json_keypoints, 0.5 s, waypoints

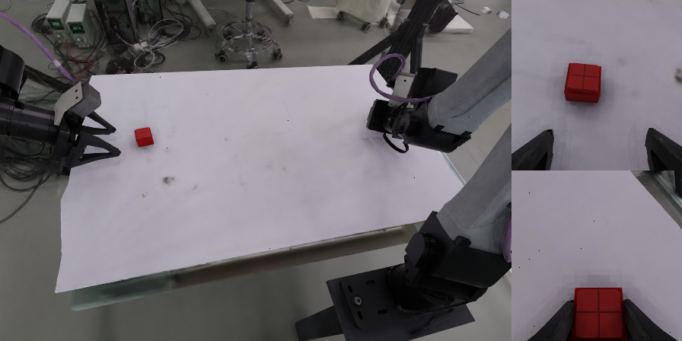R 385 -479 19, 75 -29 -59, -37 -93 0, 30. L 363 133 36, 10 -80 -59, -97 -20 12, 63. Camera -23 -23 460, 53 -21 -82, -21 -97 11
{"right": {"points": [295.0, -444.1, 90.0, 394.3, -456.0, 19.2, 375.8, -502.9, 19.1]}, "left": {"points": [351.2, 229.4, 107.3, 322.4, 125.0, 41.0, 403.1, 141.9, 31.2]}}

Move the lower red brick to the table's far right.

{"right": {"points": [292.7, -440.9, 86.2, 387.8, -465.4, 16.5, 380.8, -484.2, 16.5]}, "left": {"points": [360.9, 228.2, 137.8, 336.0, 119.5, 77.2, 417.6, 133.2, 75.5]}}
